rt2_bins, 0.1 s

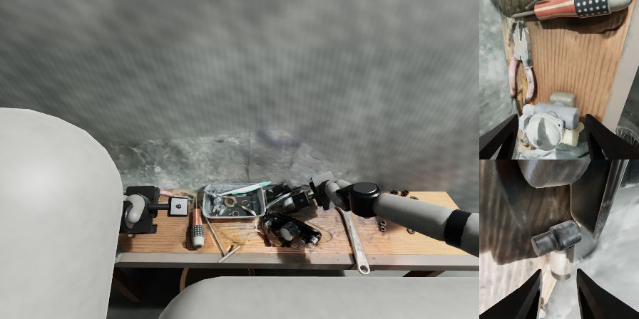R 532 -185 38, 53 8 -85, 78 34 52, 30. L 390 290 141, 42 1 -91, -91 -3 -42, 59. Base. Camera 64 60 671, 70 1 -71, 0 -100 -1

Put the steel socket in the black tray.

0 130 128 126 128 128 128 167 128 128 128 128 128 128 84 128 128 128
